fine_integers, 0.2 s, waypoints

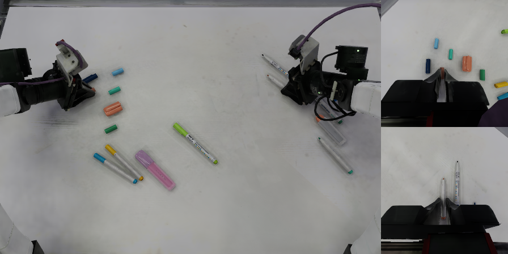R 466 -243 19, 54 59 -60, 72 -69 -2, 11. L 449 269 28, 50 -70 -51, -81 -58 -1, 11. Camera 4 1 802, 41 1 -91, 1 -100 -1
46624,-24301,1933,-23213,-9791,-11513,1087,44900,26949,2775,21321,-11005,12154,1099

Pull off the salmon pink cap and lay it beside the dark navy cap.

46581,-24430,1835,-23257,-9901,-11555,0,44190,27214,2054,21391,-10837,12028,0
